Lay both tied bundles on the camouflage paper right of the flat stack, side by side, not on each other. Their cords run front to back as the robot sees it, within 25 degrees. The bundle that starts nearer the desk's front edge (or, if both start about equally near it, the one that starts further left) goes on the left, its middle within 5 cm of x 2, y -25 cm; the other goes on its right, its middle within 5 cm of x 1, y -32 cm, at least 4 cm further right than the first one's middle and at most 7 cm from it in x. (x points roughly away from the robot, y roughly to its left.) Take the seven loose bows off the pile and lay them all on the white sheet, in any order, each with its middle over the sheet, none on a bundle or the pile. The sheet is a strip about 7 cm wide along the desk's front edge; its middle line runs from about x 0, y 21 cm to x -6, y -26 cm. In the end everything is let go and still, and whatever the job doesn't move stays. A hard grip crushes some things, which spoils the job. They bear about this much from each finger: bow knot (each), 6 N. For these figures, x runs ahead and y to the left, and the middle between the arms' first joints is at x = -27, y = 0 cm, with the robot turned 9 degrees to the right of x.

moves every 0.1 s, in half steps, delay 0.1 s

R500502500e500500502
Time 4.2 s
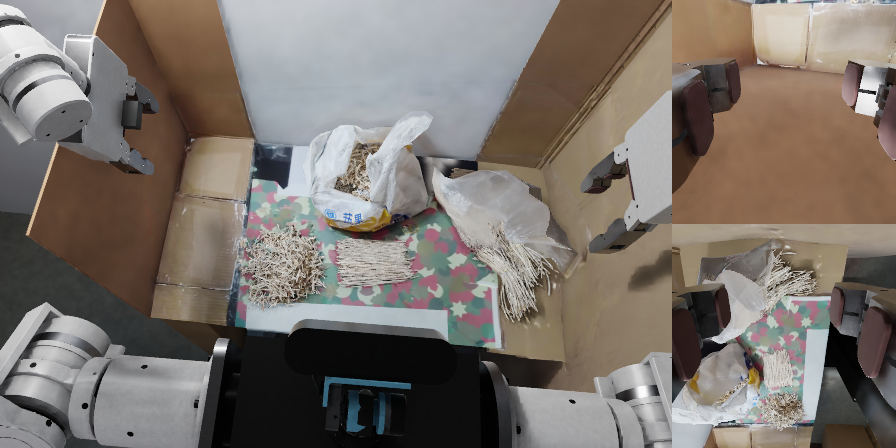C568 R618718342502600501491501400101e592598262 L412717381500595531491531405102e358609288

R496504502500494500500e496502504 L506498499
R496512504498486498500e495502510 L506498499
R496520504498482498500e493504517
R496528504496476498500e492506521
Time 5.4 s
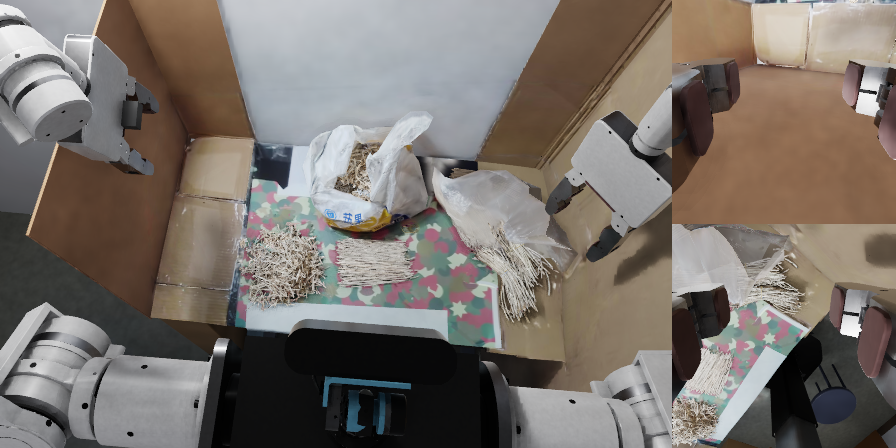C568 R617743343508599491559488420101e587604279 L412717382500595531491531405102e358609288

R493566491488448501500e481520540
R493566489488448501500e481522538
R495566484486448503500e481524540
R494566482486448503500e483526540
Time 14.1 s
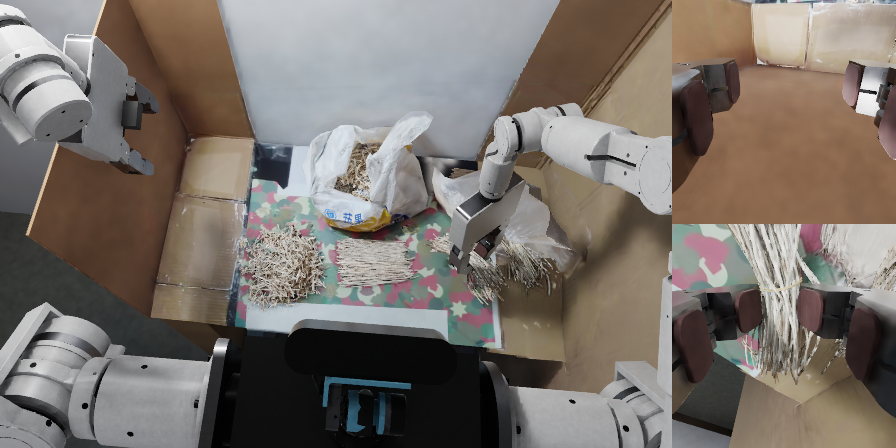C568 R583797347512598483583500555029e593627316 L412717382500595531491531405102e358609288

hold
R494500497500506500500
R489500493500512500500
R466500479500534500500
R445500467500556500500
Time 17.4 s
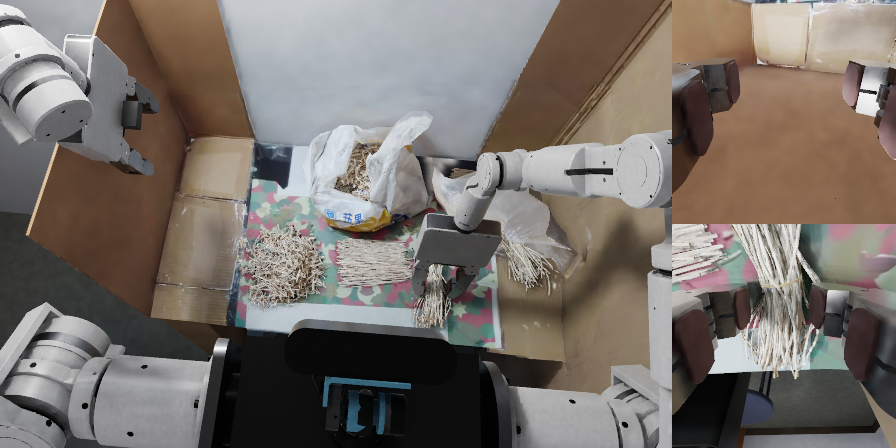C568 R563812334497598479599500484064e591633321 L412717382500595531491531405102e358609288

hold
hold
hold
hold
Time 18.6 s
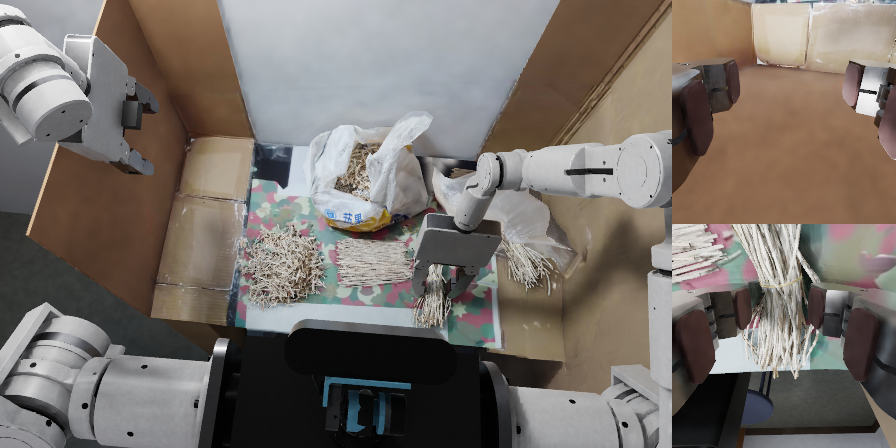C568 R563812334497598479599500484064e591633321 L412717382500595531491531405102e358609288

hold
hold
hold
hold
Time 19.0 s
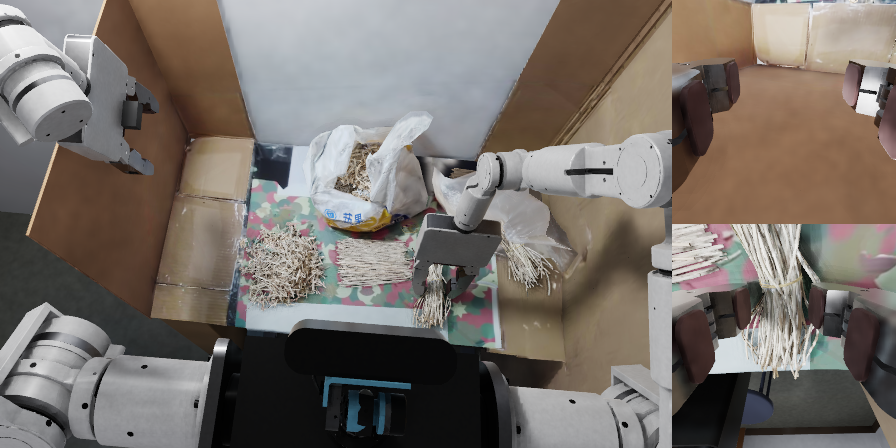C568 R563812334497598479599500484064e591633321 L412717382500595531491531405102e358609288

hold
hold
hold
hold
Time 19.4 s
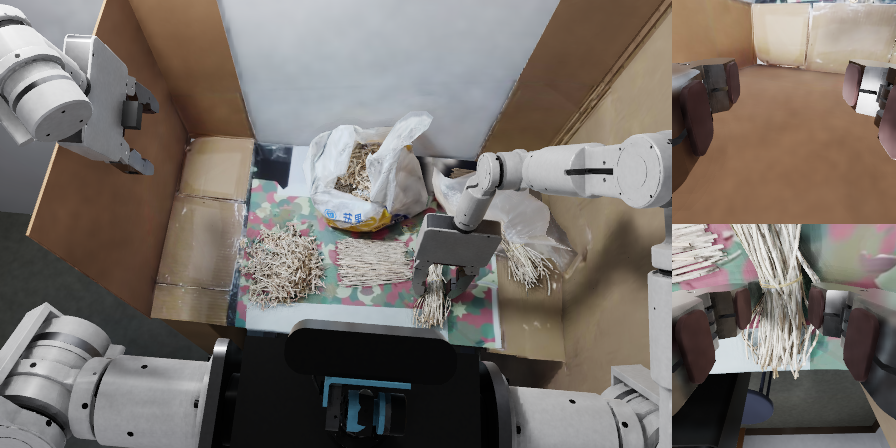C568 R563812334497598479599500484064e591633321 L412717382500595531491531405102e358609288

hold
hold
hold
hold
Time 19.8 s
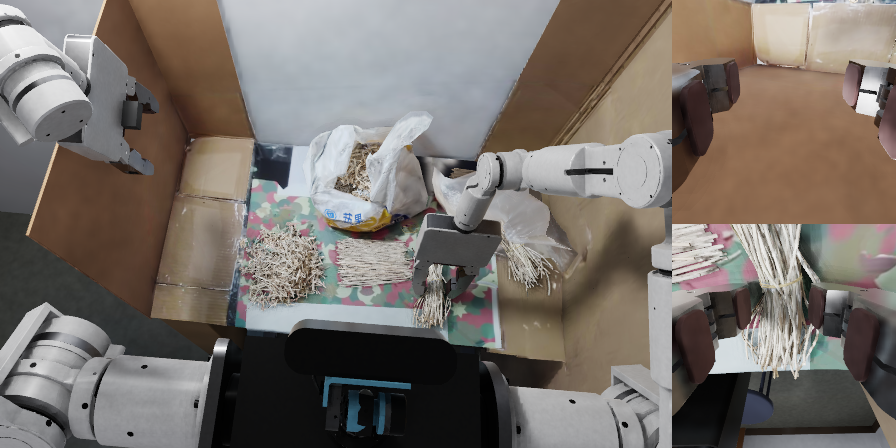C568 R563812334497598479599500484064e591633321 L412717382500595531491531405102e358609288

hold
hold
hold
hold
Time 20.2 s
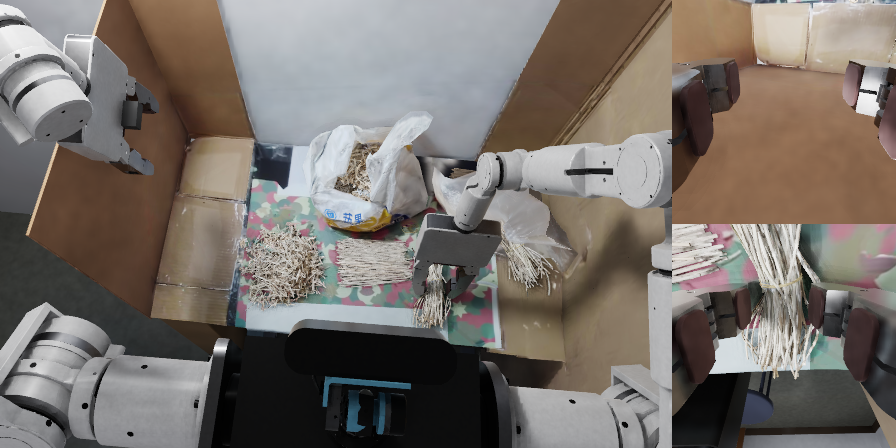C568 R563812334497598479599500484063e591633321 L412717382500595531491531405102e358609288

hold
hold
hold
hold
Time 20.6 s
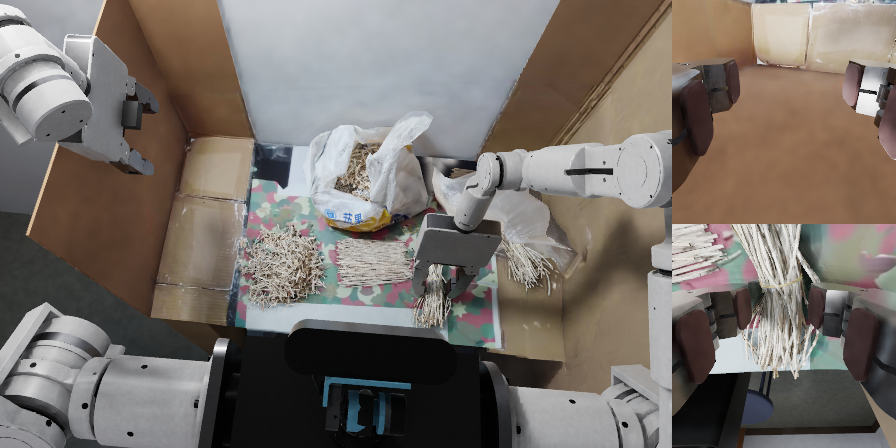C568 R563812334497598479599500484065e591633321 L412717382500595531491531405102e358609288

hold
hold
R500478500
R500458500
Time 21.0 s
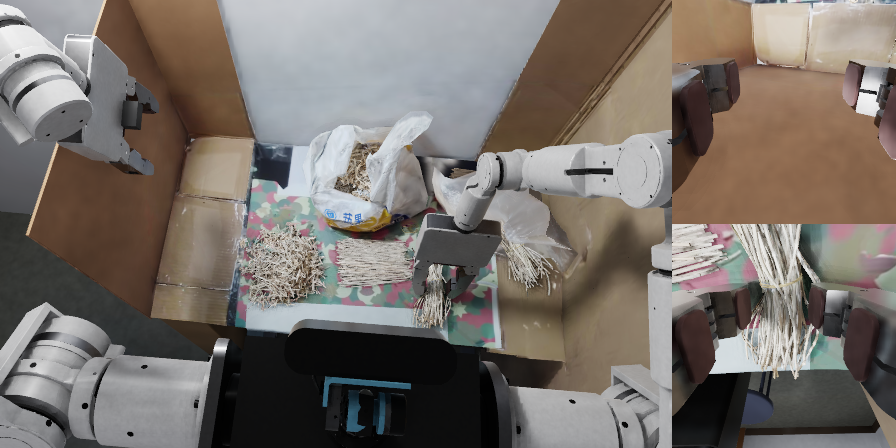C568 R563810334497598479599500484063e592631319 L412717382500595531491531405102e358609288

R500428504502500500518
R500408502500500500517
R500438504500500500519
R500478504502500500513
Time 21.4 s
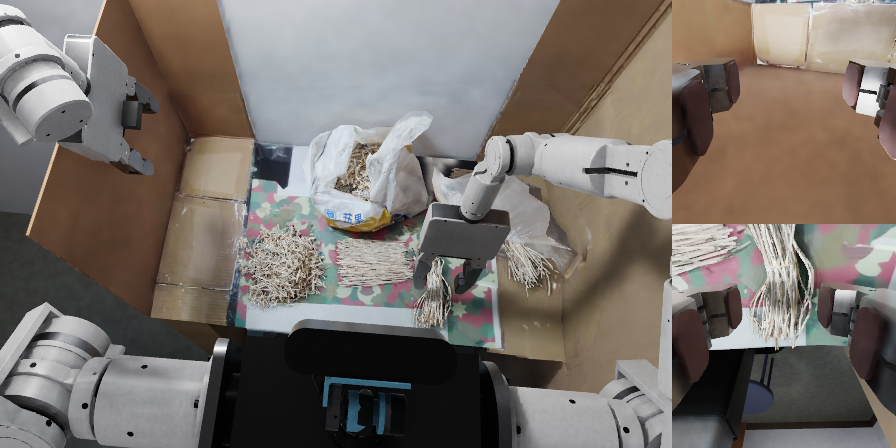C568 R563796334497598479599500485089e592624313 L412717381500595531491531405102e358609288

R500496502
Re512500503
Re512502505
hold
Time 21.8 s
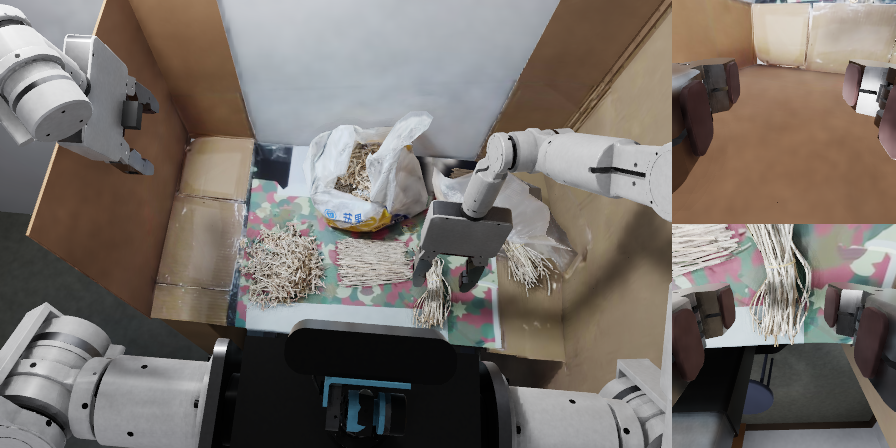C568 R563795334497598480599499485094e593623312 L412717381500595531491531405102e358609288

R506502497e500500500
R527506492498494498500e492500497
R555512485497490494500e479498492
R579514485499488490500e469498487
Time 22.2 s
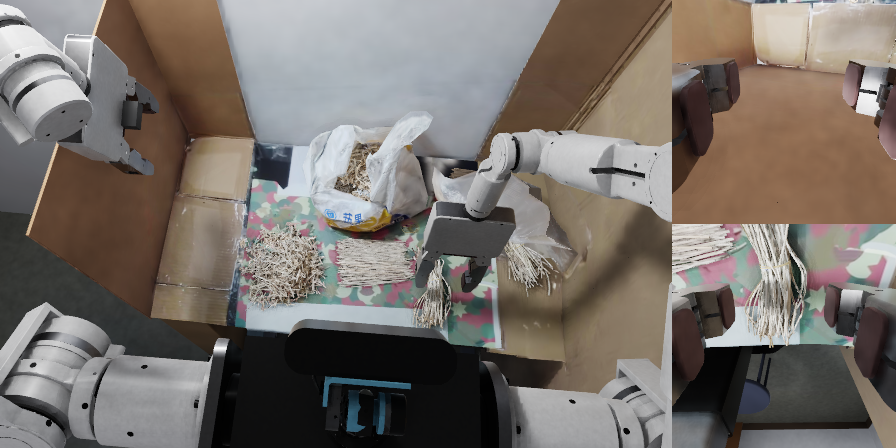C568 R568796332499598479599498488094e591622311 L412717381500595531491531405102e358609288

R599512483499486488500e460498483
R613506488499486488500e454498480
R624498495501486486500e452500478
R627490505503486486500e452502476
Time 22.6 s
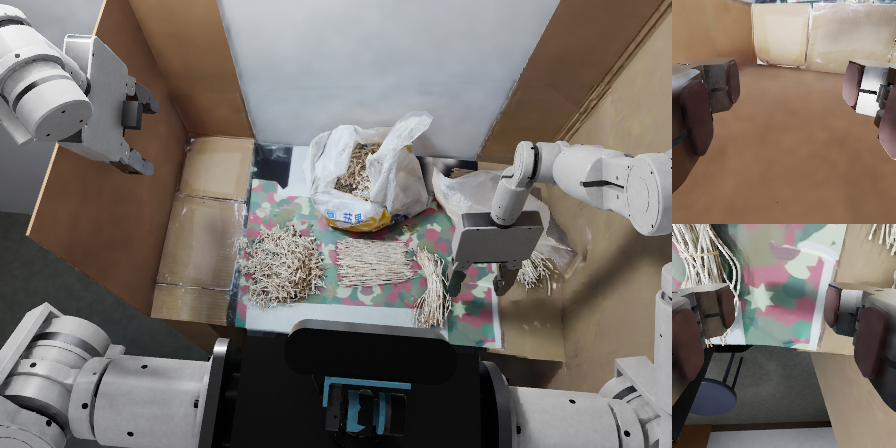C568 R594798331511597480599489501094e581622307 L412717381500595531491531405102e358609288

R621482512505488488500e456502478
R612476514505490488500e462502479
R596474514505492490500e468504483
R571478514505494492500e477502486
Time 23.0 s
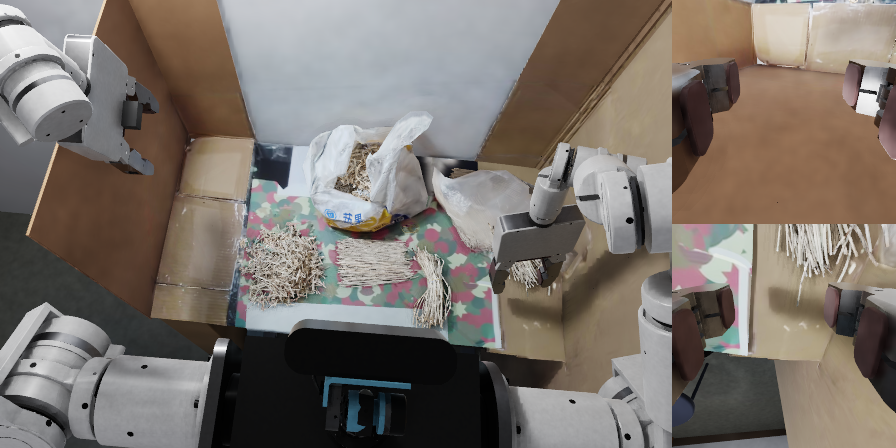C568 R615793334520597485598481508094e574622303 L412717381500595531491531405102e358609288

R543486506503498494500e487502491
R516494499e496500498
R502500496
R500502496
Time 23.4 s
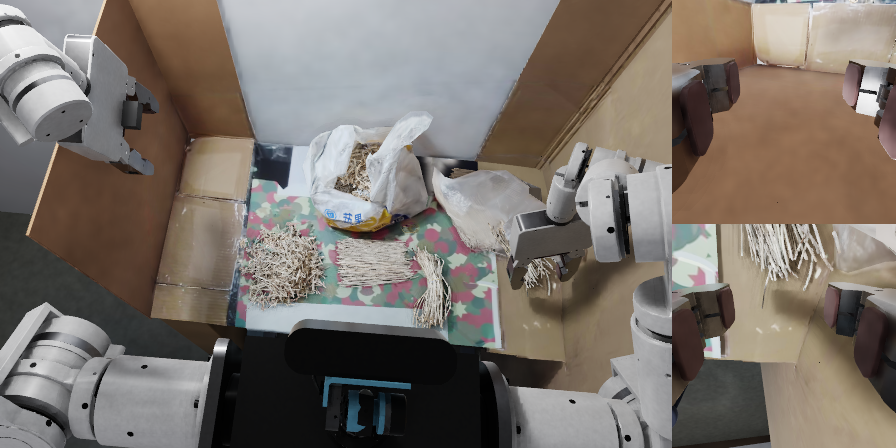C568 R619791335522597486597479508094e572622301 L412717381500595531491531405102e358609288

hold
R500502496
R498502496
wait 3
R503506506502500502500
R505512512506502501500
R512530521516502503500e563476509
R515544531522502504500e594472516
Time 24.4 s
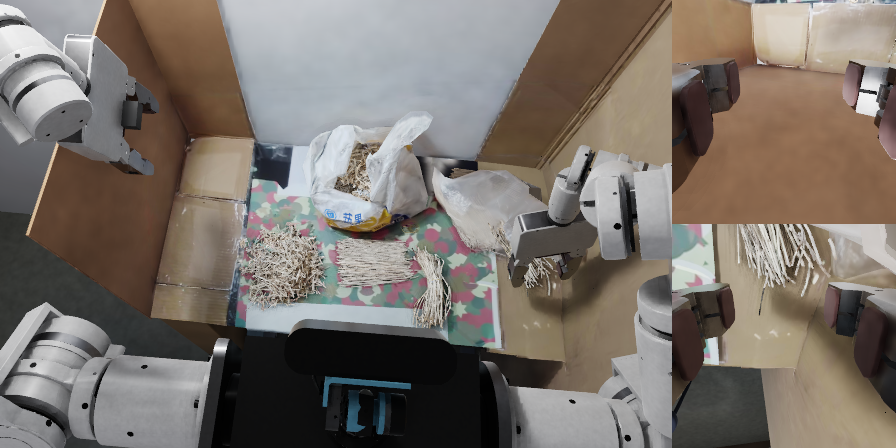C568 R621796339521598495598479506094e578621303 L412717381500595531491531405102e358609288

R504542520515504507500
R501538510508502503500
R500542502
R498544498
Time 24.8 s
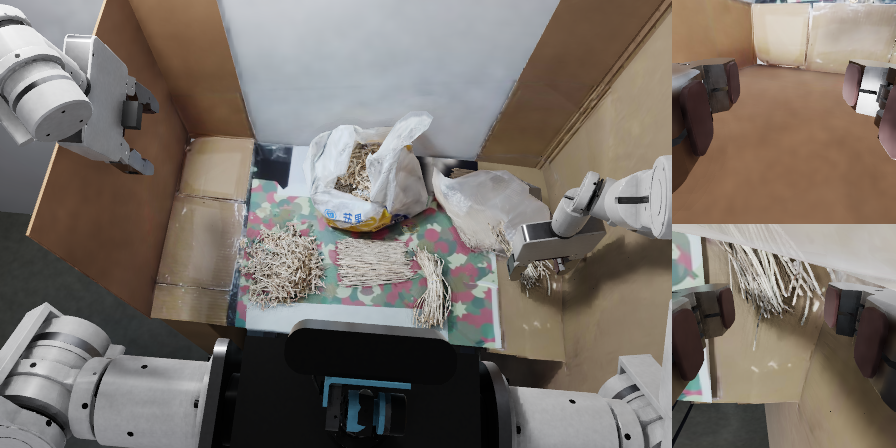C568 R622804342519598500598481504094e589621308 L412717381500595531491531405102e358609288

R498540498e529522532
R498534498e530520527
R498522500
R500510498
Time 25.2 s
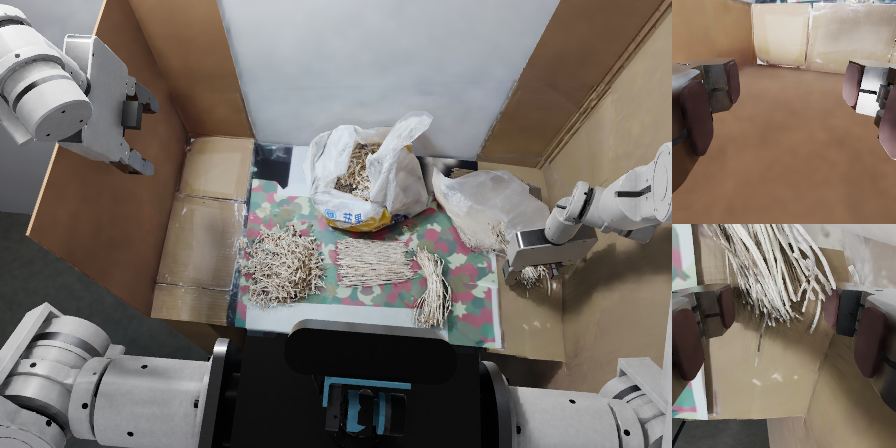C568 R622810341519598500598481504094e593624312 L412717381500595531491531405102e358609288

R500504500
hold
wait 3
R498500502500500500489
R498500504500500500489
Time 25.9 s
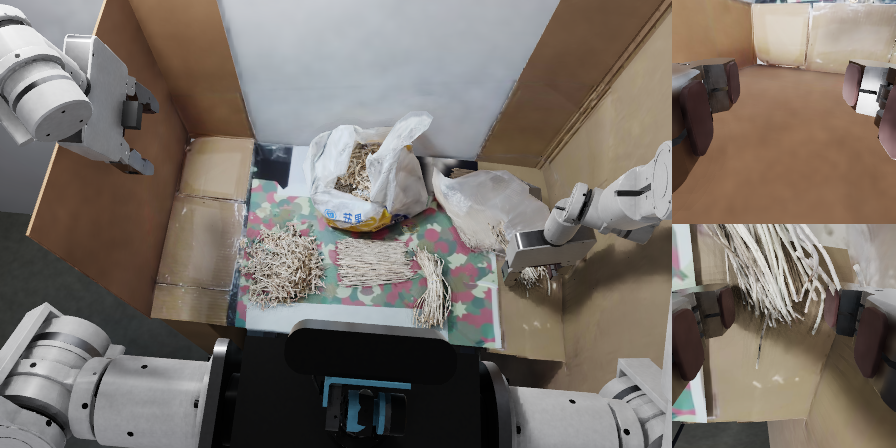C568 R622810342519598500598481504078e593625313 L412717381500595531491531405102e358609288

R501502506500500500490
R500502504500500500487
R500500502500500500468
R500500500500500500467
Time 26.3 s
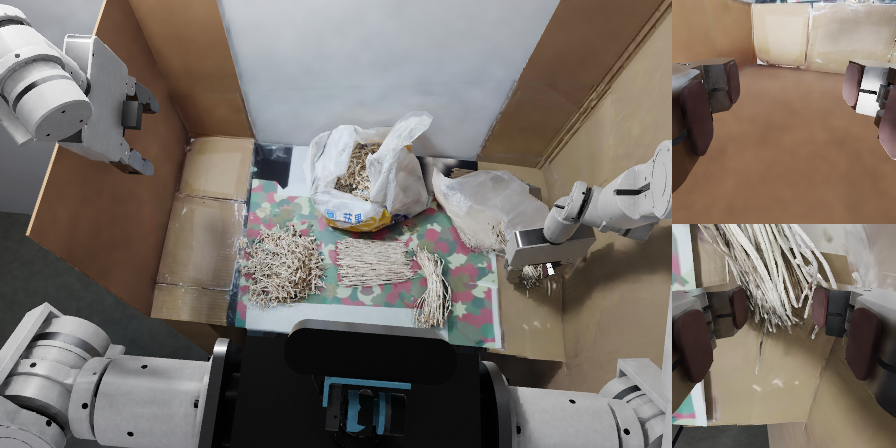C568 R622811343519598500598481504038e593625313 L412717381500595531491531405102e358609288

hold
R500500500500500500506
hold
hold
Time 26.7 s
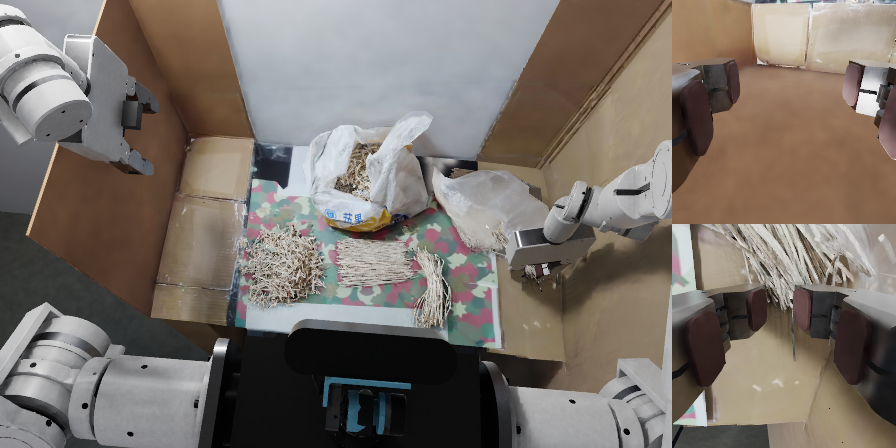C568 R622811343519598500598481504037e593625313 L412717381500595531491531405102e358609288

hold
hold
hold
hold
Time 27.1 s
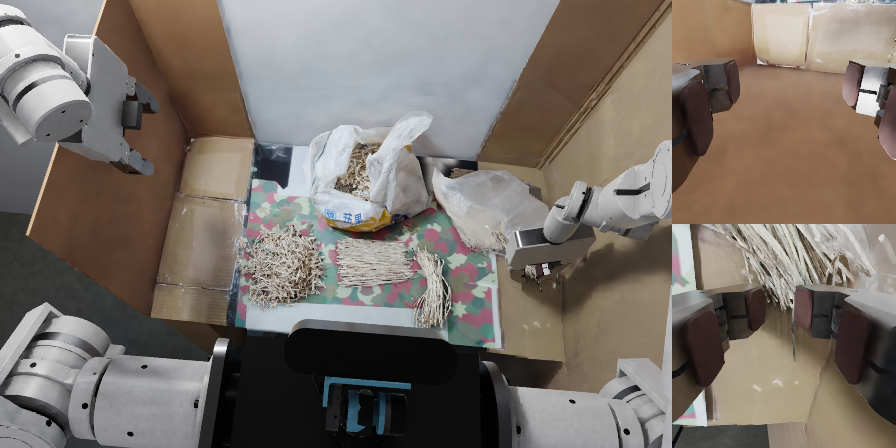C568 R622811343519598500598481504036e593625313 L412717381500595531491531405102e358609288

hold
hold
hold
hold
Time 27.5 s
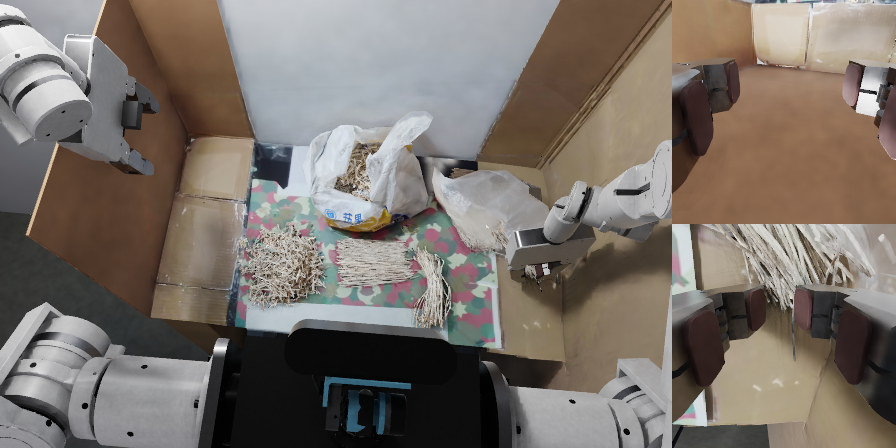C568 R622811343519598500598481504035e593625313 L412717381500595531491531405102e358609288

hold
hold
hold
hold
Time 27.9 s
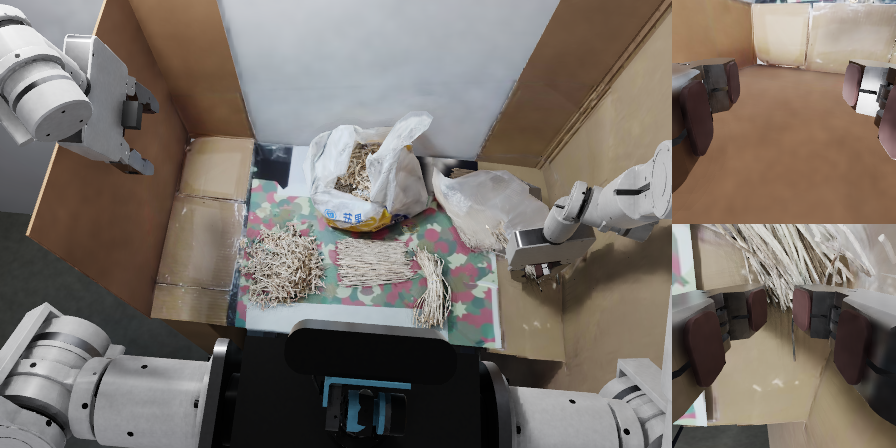C568 R622811343519598500598481504037e593625313 L412717381500595531491531405102e358609288

hold
hold
hold
hold
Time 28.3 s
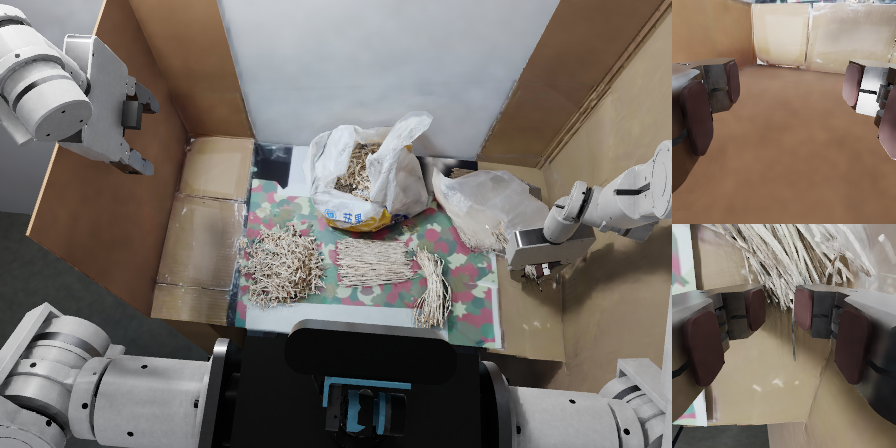C568 R622811343519598500598481504037e593625313 L412717381500595531491531405102e358609288

hold
hold
hold
hold
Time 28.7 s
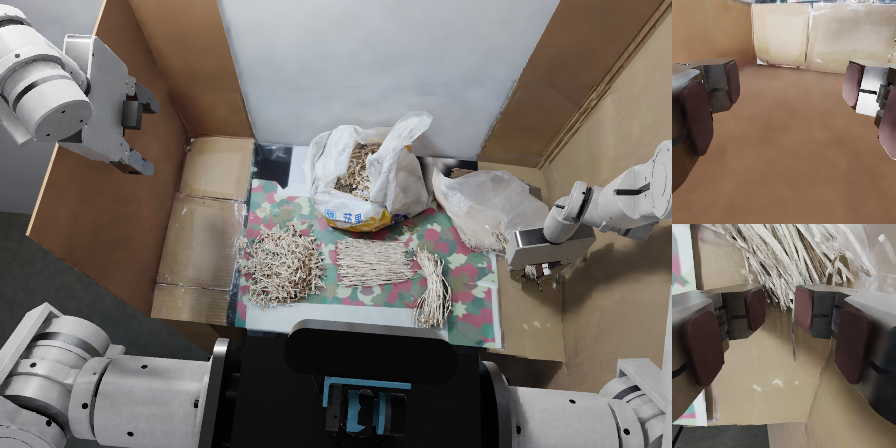C568 R622811343519598500598481504036e593625313 L412717381500595531491531405102e358609288

hold
hold
hold
hold
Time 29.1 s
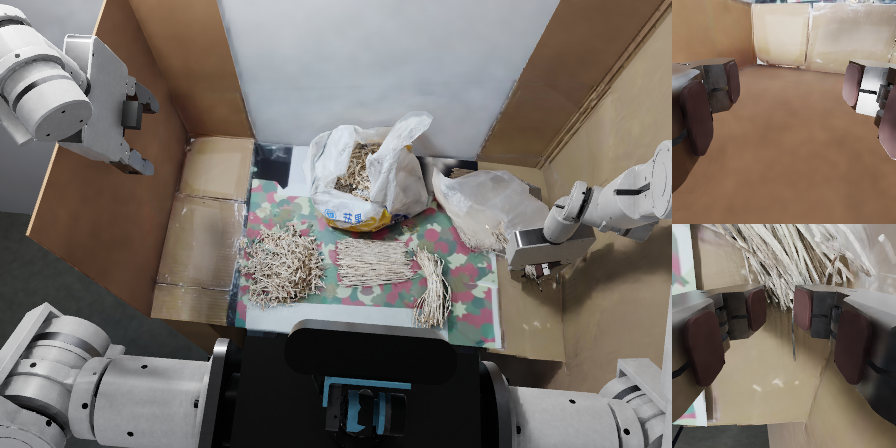C568 R622811343519598500598481504035e593625313 L412717381500595531491531405102e358609288

hold
hold
hold
hold
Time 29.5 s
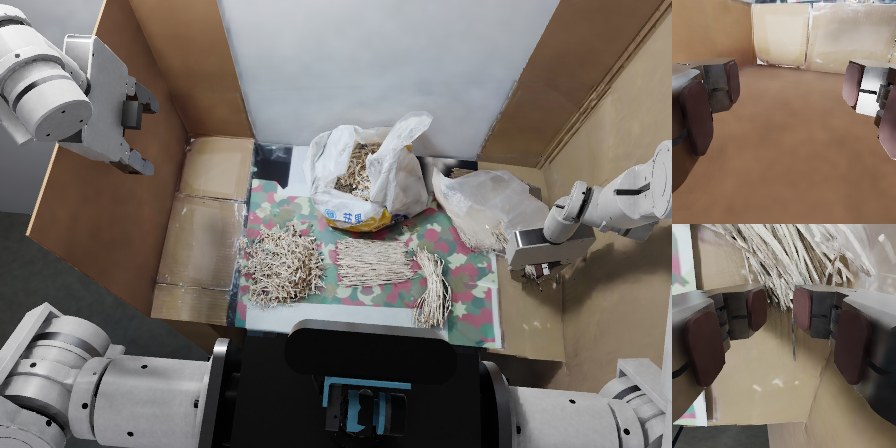C568 R622811343519598500598481504038e593625313 L412717381500595531491531405102e358609288

hold
hold
hold
hold
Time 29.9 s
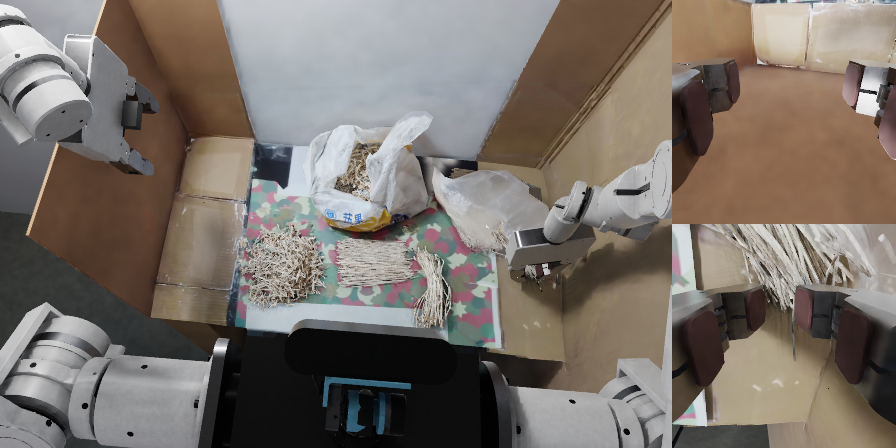C568 R622811343519598500598481504037e593625313 L412717381500595531491531405102e358609288

hold
hold
hold
hold
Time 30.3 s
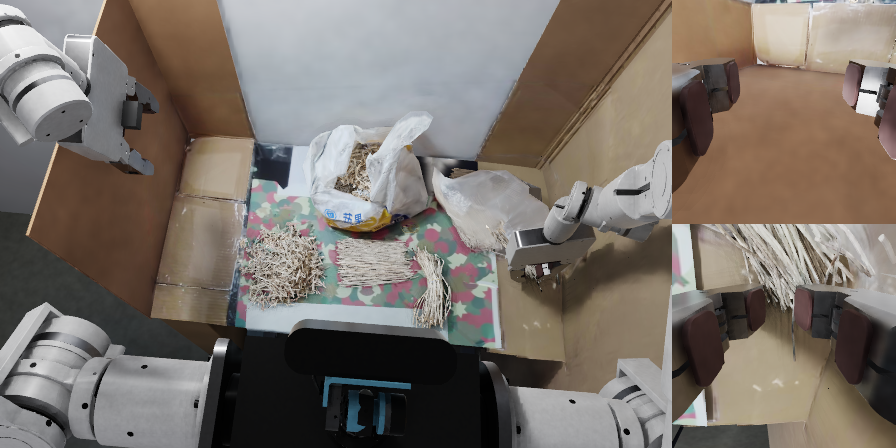C568 R622811343519598500598481504035e593625313 L412717381500595531491531405102e358609288

R500500498498502500500
R500500496
R497498486496508498500e496502502
R496498472490512497500e486506503
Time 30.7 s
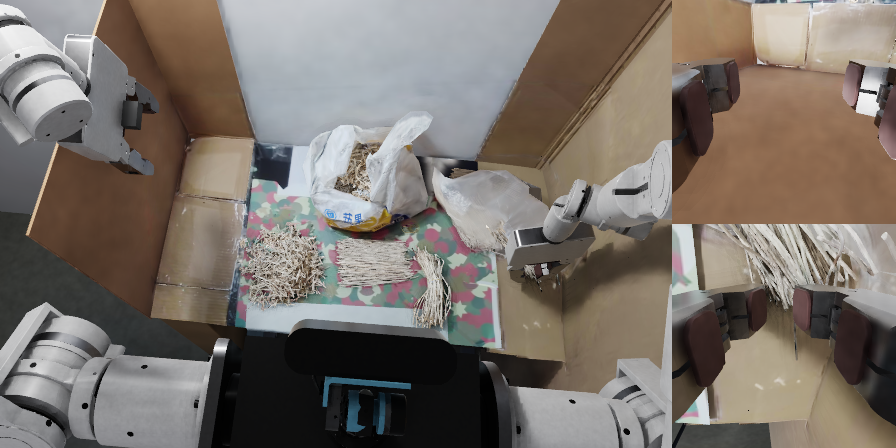C568 R621810340520598496598480500037e591626314 L412717381500595531491531405102e358609288

R493494466488514497500
R491490461486518497500
R489484463488516497500
R487478471490512497500
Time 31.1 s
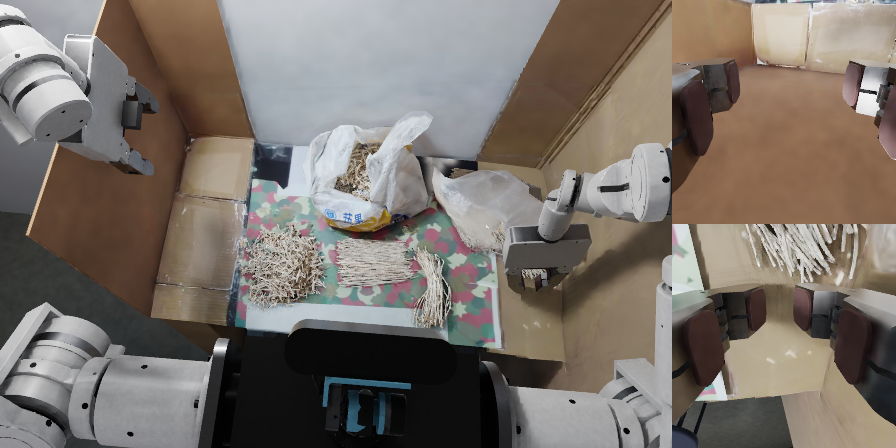C568 R619809333520597486597479492038e588627314 L412717381500595531491531405102e358609288

R492482481494508497500
R497488494e518494500
R498496498e528494504
R494500503
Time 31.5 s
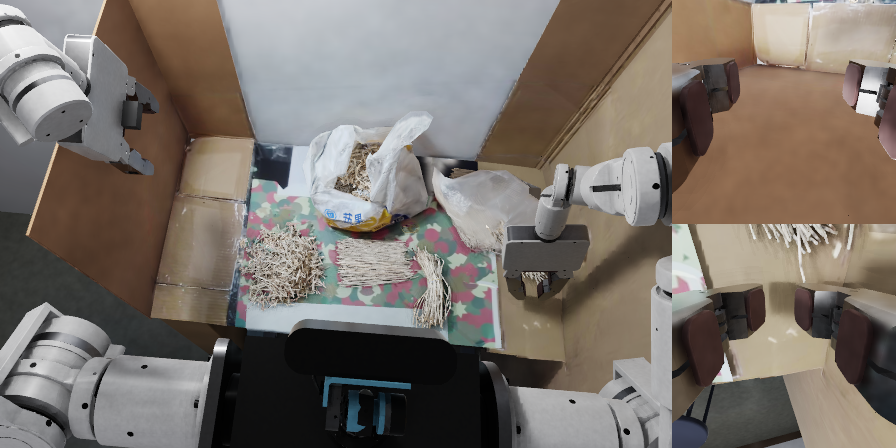C568 R618806330521596482597477488036e586626313 L412717381500595531491531405102e358609288

hold
hold
hold
hold
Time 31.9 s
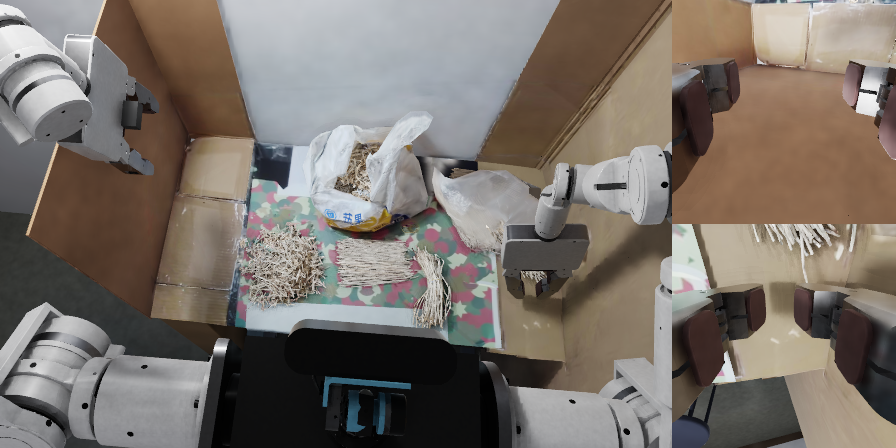C568 R618806330521596483597477488036e587626313 L412717381500595531491531405102e358609288

hold
hold
hold
hold
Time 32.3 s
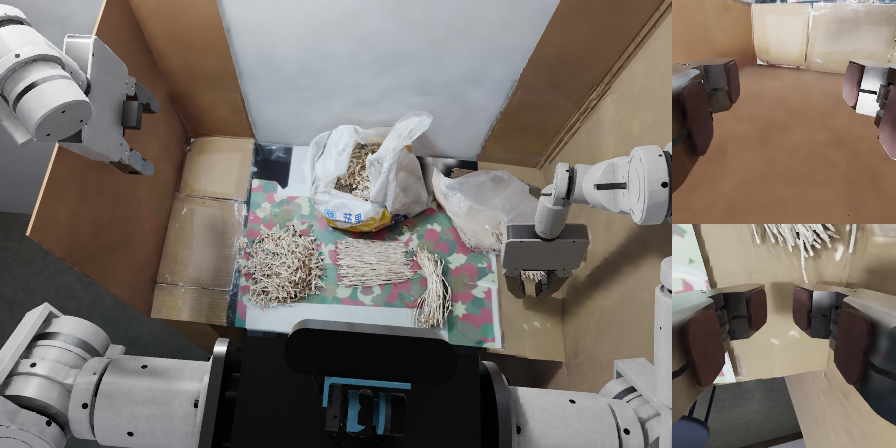C568 R618806330521596483597477488037e587626313 L412717381500595531491531405102e358609288

hold
hold
hold
hold
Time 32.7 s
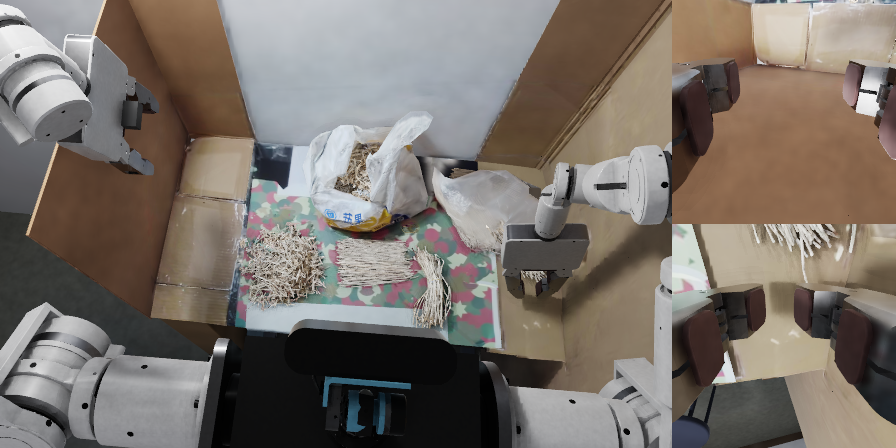C568 R618806330521596483597477488037e587626313 L412717381500595531491531405102e358609288

hold
hold
hold
hold
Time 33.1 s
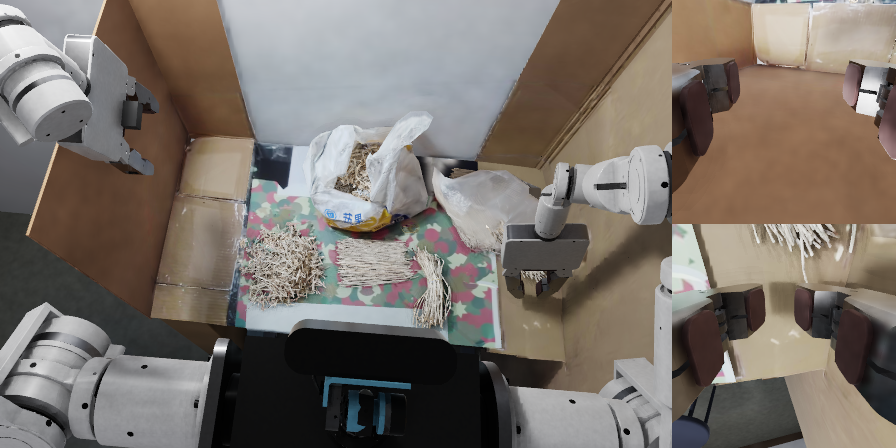C568 R618806330521596483597477488036e587626313 L412717381500595531491531405102e358609288

hold
hold
hold
hold
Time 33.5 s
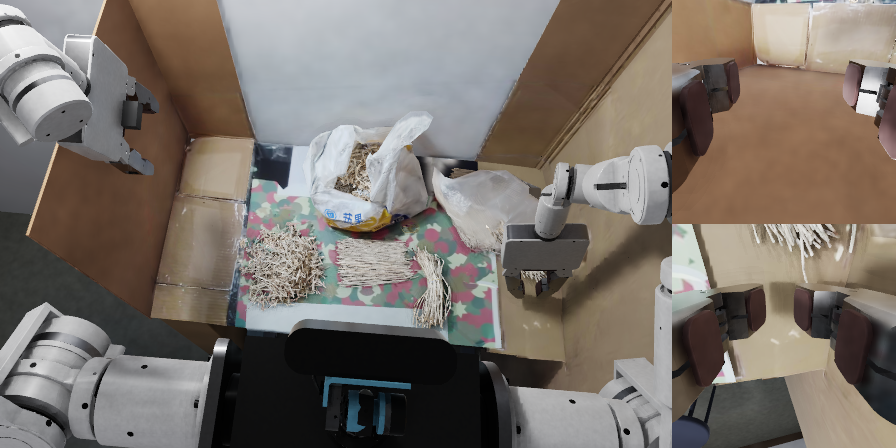C568 R618806330521596483597477488035e587626313 L412717381500595531491531405102e358609288

hold
hold
hold
hold
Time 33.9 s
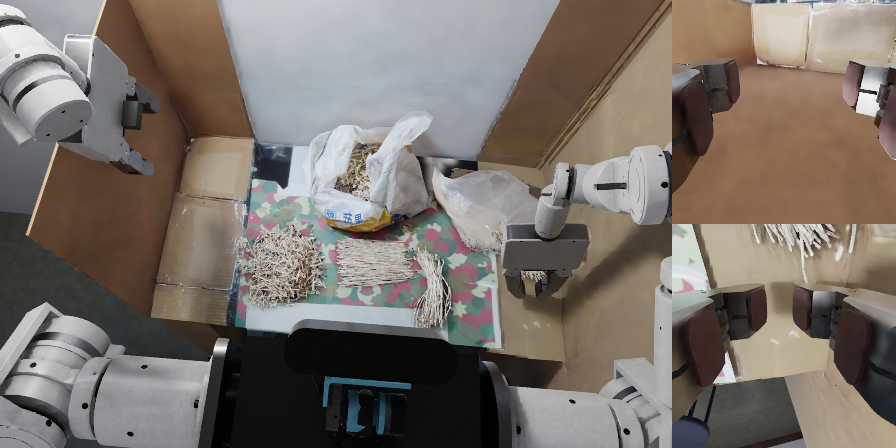C568 R618806330521596483597477488037e587626313 L412717381500595531491531405102e358609288

hold
hold
hold
hold
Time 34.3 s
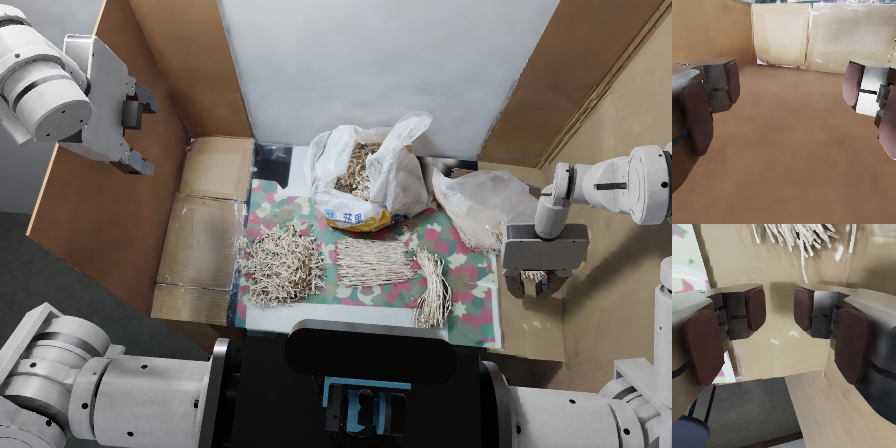C568 R618806330521596483597477488038e587626313 L412717381500595531491531405102e358609288

hold
hold
hold
hold
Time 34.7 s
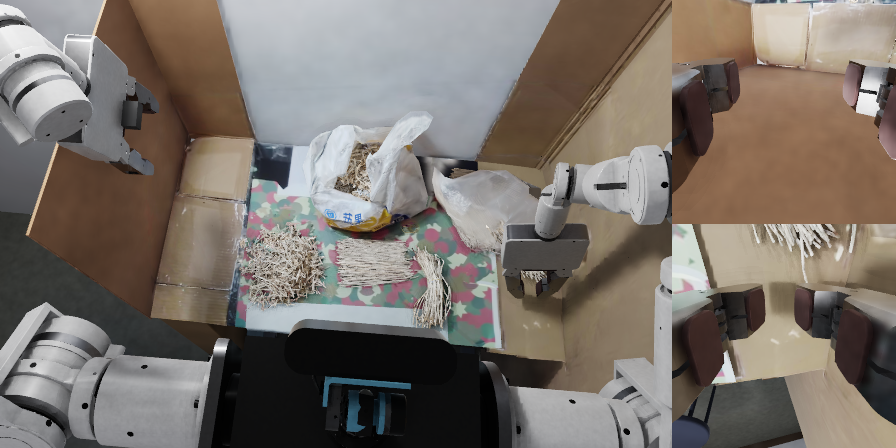C568 R618806330521596483597477488036e587626313 L412717381500595531491531405102e358609288

hold
hold
hold
hold
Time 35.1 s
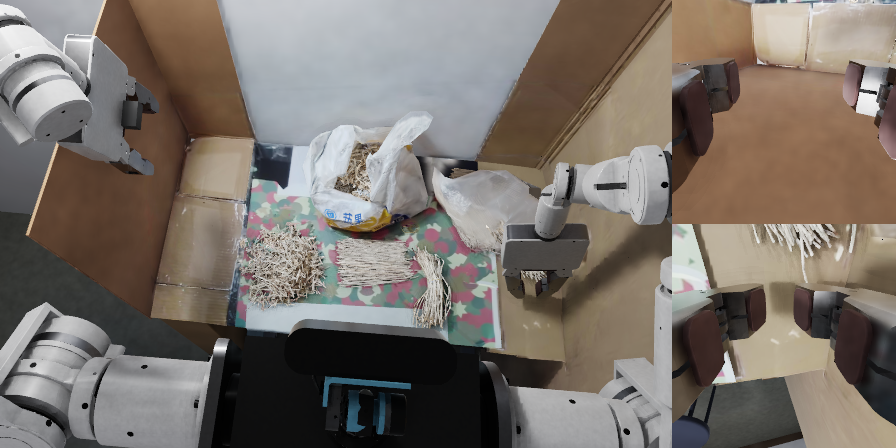C568 R618806330521596483597477488035e587626313 L412717381500595531491531405102e358609288

hold
hold
hold
hold
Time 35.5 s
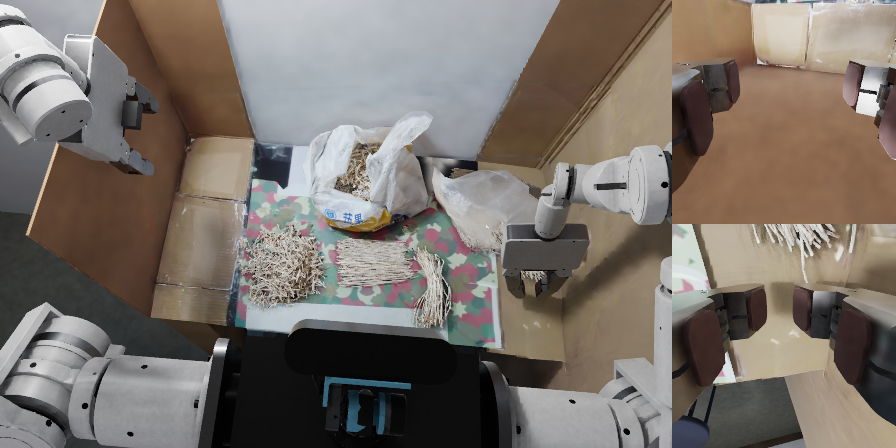C568 R618806330521596483597477488037e587626313 L412717381500595531491531405102e358609288

hold
hold
hold
hold
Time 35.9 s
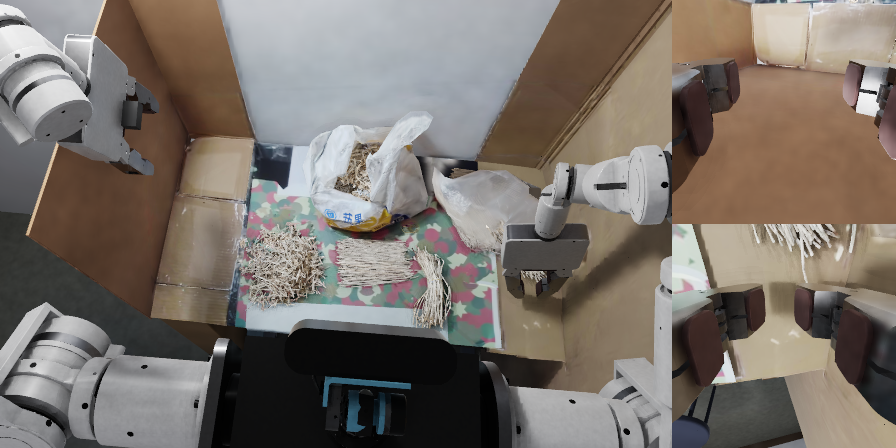C568 R618806330521596483597477488036e587626313 L412717381500595531491531405102e358609288

hold
hold
hold
hold
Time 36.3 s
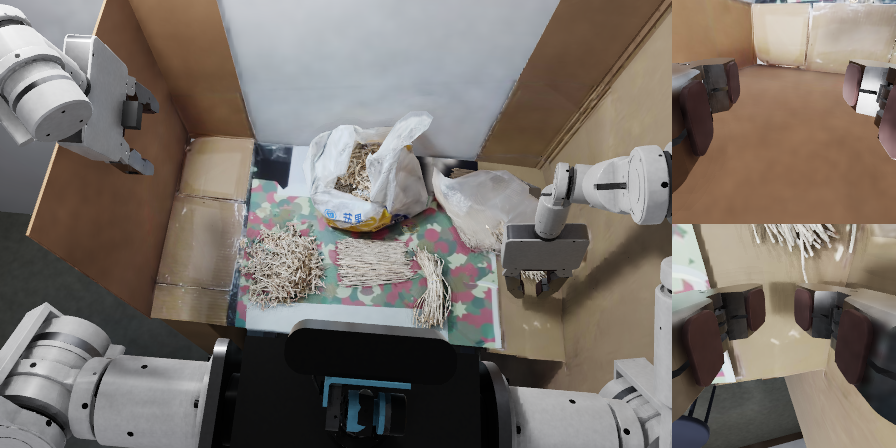C568 R618806330521596483597477488036e587626313 L412717381500595531491531405102e358609288

hold
hold
hold
hold
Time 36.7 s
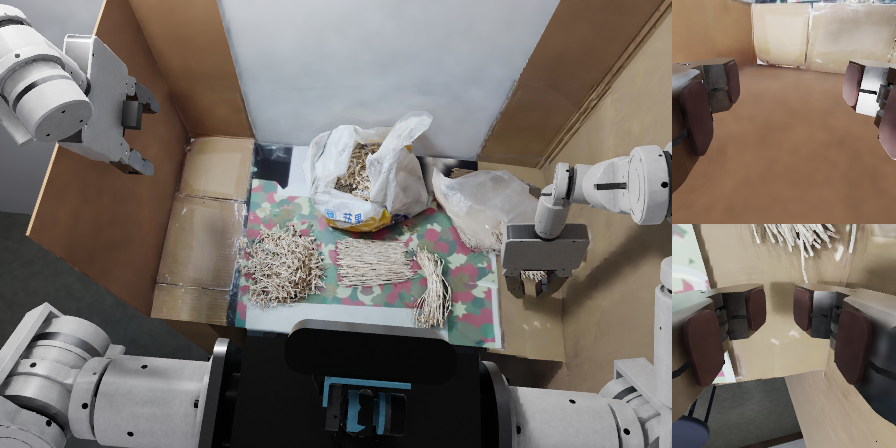C568 R618806330521596483597477488035e587626313 L412717381500595531491531405102e358609288

hold
hold
hold
hold
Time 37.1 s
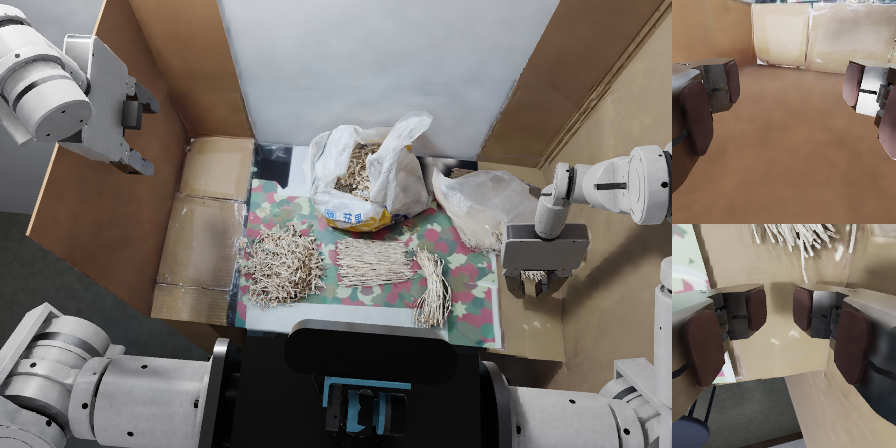C568 R618806330521596483597477488038e587626313 L412717381500595531491531405102e358609288

hold
hold
hold
hold
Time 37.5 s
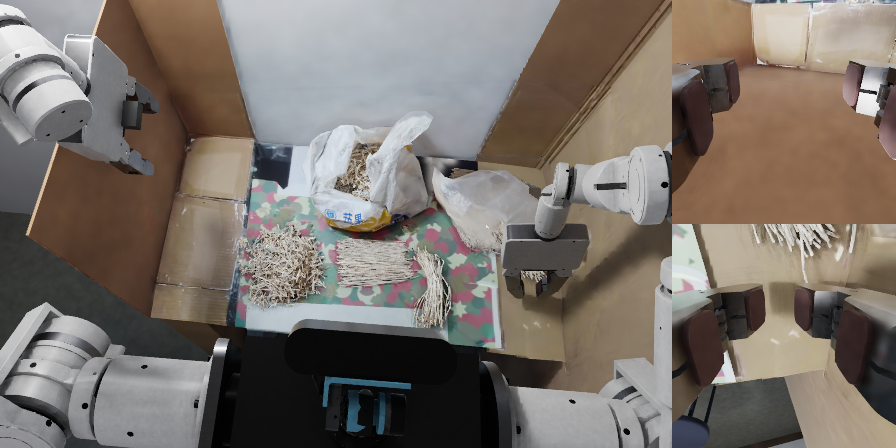C568 R618806330521596483597477488036e587626313 L412717381500595531491531405102e358609288

hold
hold
hold
hold
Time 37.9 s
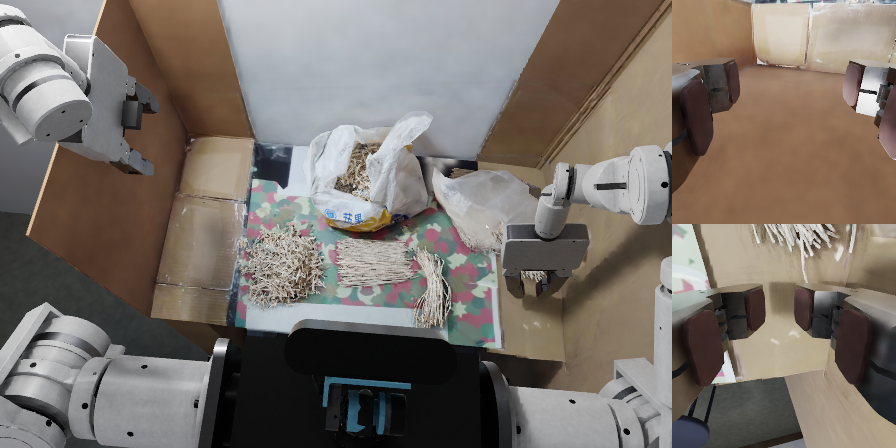C568 R618806330521596483597477488036e587626313 L412717381500595531491531405102e358609288

hold
hold
hold
hold
